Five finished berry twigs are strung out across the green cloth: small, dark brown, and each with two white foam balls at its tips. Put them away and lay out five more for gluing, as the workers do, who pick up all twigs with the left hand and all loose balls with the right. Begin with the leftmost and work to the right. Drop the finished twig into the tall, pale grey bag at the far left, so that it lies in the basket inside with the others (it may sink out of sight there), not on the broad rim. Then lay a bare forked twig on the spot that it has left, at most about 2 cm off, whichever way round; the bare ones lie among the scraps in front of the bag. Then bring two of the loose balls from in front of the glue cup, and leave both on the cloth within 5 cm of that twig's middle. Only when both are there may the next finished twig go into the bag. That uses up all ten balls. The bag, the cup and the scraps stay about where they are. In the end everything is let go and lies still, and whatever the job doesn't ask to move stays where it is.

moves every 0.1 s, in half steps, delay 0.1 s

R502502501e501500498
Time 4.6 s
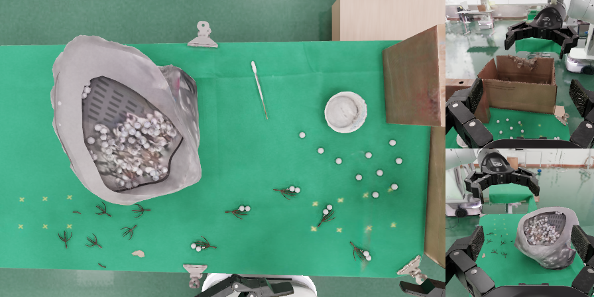C597 R546599188402510519519495598100e648599119 L526597187598512516516504401099e420594121

R511508503498504499500e502500491
R524514504493508498500e506502482
R537526507489510497500e509502471
R549536508487514497500e514500466
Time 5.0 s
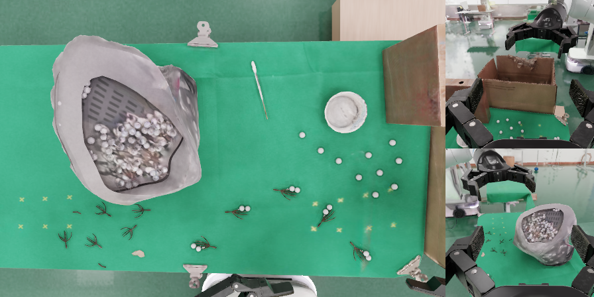C597 R549601189403511522522498597099e649599117 L526597187598512516516504401099e420594121

R562542507484518496500e516498455
R573550504482520492500e518494448
R583556502481520490500e519488446
R590560496478522487500e521482443
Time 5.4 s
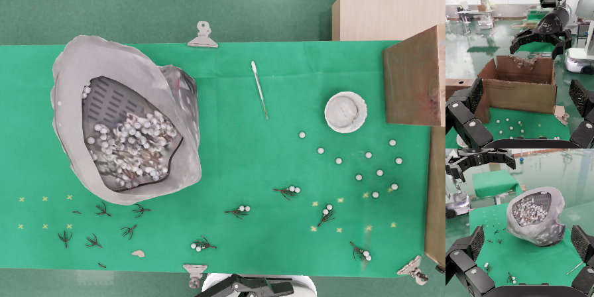C597 R561608191407517533534508594099e652598108 L526597187598512516516504401099e420594121

R599564492476524485500e522476439
R604564486475524484500e522468439
R608564479473524482500e523460443
R609558475474524480500e522452447
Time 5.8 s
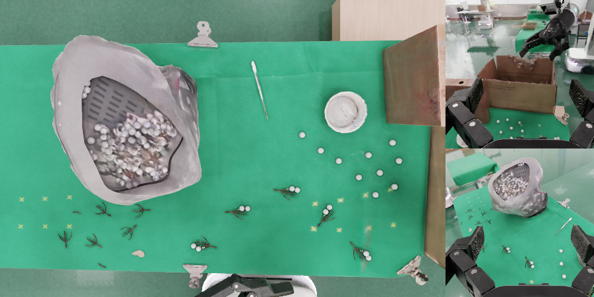C597 R581620190416532544551519584099e656593097 L526597187598512516516504401099e420594121

R608554471474520478500e522444455
R606550469473518476500e520438466
R602542470475518473500e518434473
R591534469475514473500e516434482
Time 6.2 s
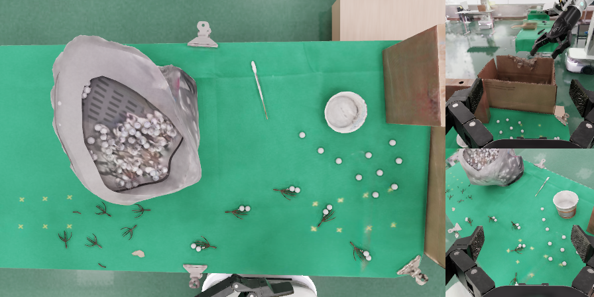C597 R602629185429551548566524571099e660583089 L526597187598512516516504401099e420594121

R580530472475512473500e514432497
R569522479477508475500e512434507
R553520483480504476500e509438518
R542518487480504478500e505446530
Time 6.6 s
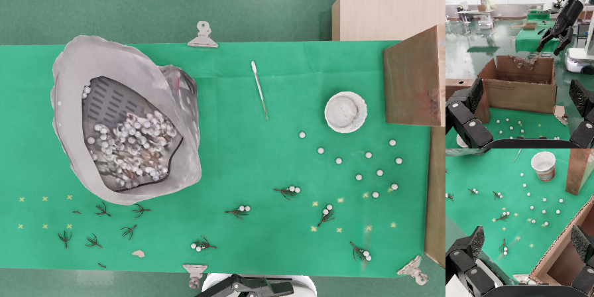C597 R618633181443569544575522562099e663570089 L526597187598512516516504401099e420594121

R525518492481500480500e503452538
R510520498481498482500e501460547
R497518505484496484500e499468554
R485520506484494487500e496482557
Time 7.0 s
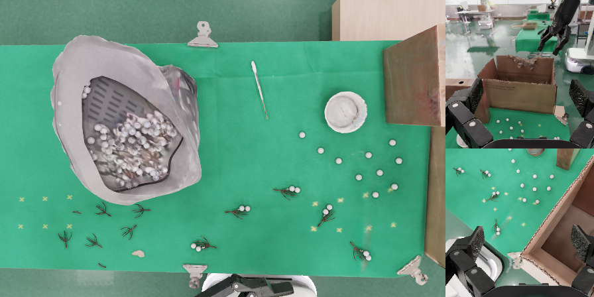C597 R622636181453581536579520558099e663561096 L526597187598512516516504401099e420594121

R474526504485494491500e494492557
R466532502484494496500e493500555
R459530502487494497500e491506554
R455528503487494499500e490512550
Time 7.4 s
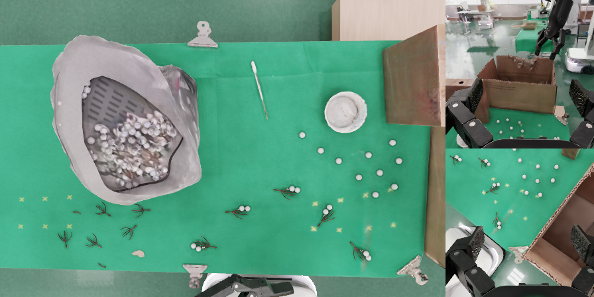C597 R617640183457586527579521558099e662560106 L526597187598512516516504401099e420594121

R454530499490494500500e490516544
R454528499490496502500e491518537
R458526498490496502500e491520531
R463522499493496504500e491518529
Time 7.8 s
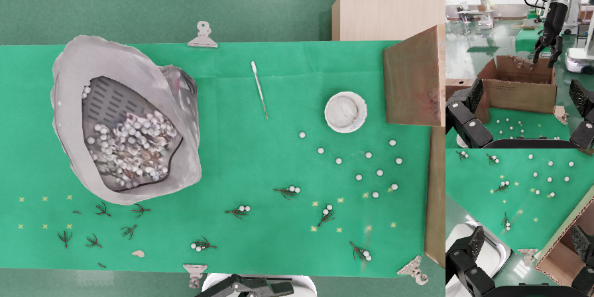C597 R608645184455587520577526559099e660562114 L526597187598512516516504401099e420594121

R470518497495498503500e492516518
R479514497e495514512
R485508500e496508509
R494504500e498502507
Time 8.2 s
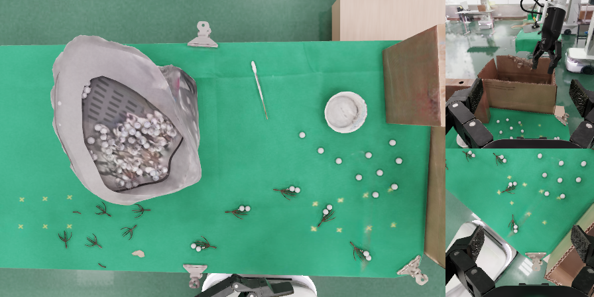C597 R603647183453587517576529558099e659565118 L526597187598512516516504401099e420594121

hold
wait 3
L496502501e500500498
L486510503499496502500e495500489
L472520505497492503500e490500478
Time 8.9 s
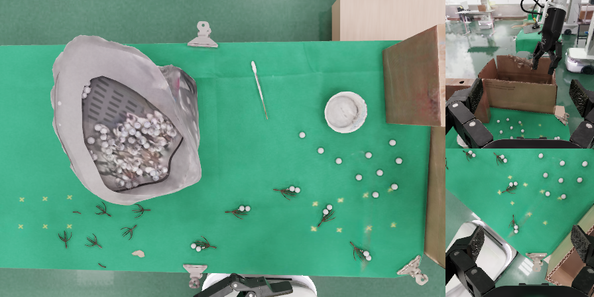C597 R603648183453587517576529559099e659566118 L525597187598513517516504401099e420594120

L454532507495488505500e485498465
L440540509494484508500e483496457
L425548506493482512500e479490450
L416558500492482516500e478484444
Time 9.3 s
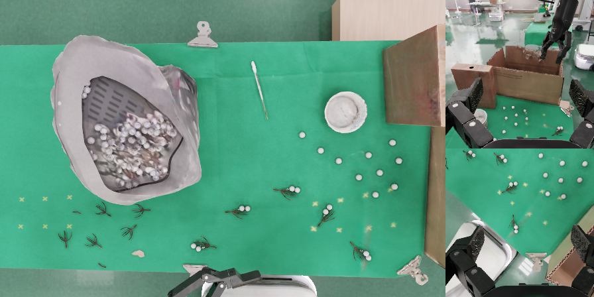C597 R603648183453587517576529559099e659566118 L516604188595517525525501403099e417594113

L406562495490480519500e475476440
L398566488491480521500e474468436
L390566482490482525500e474458438
L387566477489484530500e476448446
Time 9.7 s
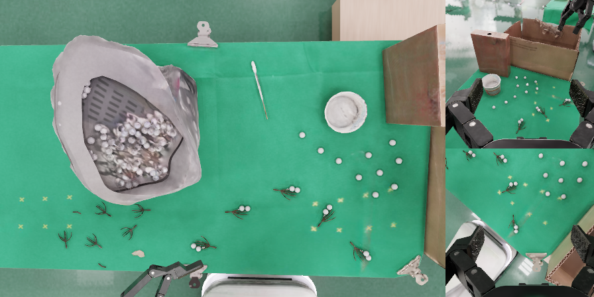C597 R603648183453587517576529559099e659566118 L497616187588531536538500407099e412589101

L387560470490486533500e477438450
L392556463488490536500e480432460
L398548462488496536500e481426474
L406542462489500538500e484422487
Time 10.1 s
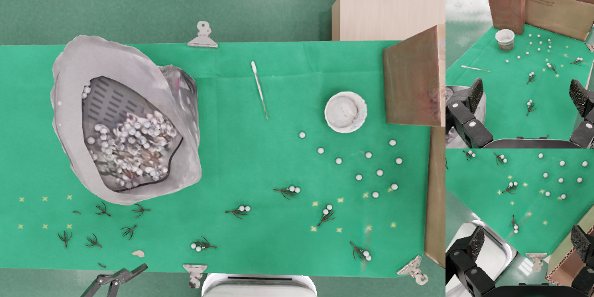C597 R603648183453587517576529559099e659566118 L475628181575553540546502411099e408577092

L417536463489504538500e489422499
L432530466488510536500e491426515
L447528468488514534500e495432528
L461524475487518532500e500440539
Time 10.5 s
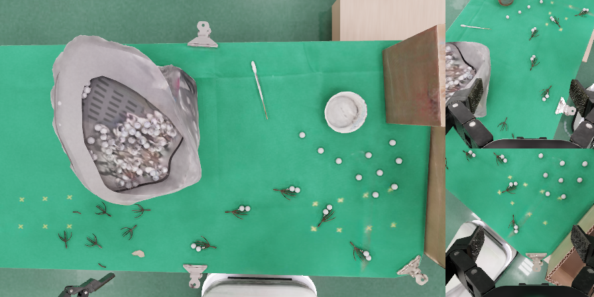C597 R603648183453587517576529559099e659566118 L459634174560573533541507409099e406562092

L478526477488522528500e502448549
L493526481489524523500e505460554
L506528482490524519500e508474556
L519526485489526515500e509484560
